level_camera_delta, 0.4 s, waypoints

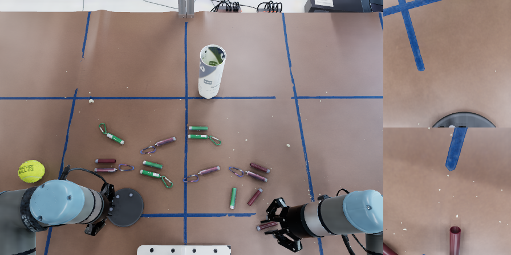R 223 767 -15, -41 91 -11, 27 0 -96, 28. L -238 765 31, 0 100 0, 27 0 96, 22. Camera 795, 1 94 35, 100 -1 0

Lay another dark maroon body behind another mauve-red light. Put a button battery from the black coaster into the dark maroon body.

R500512501500500500501 L498511501500500500501
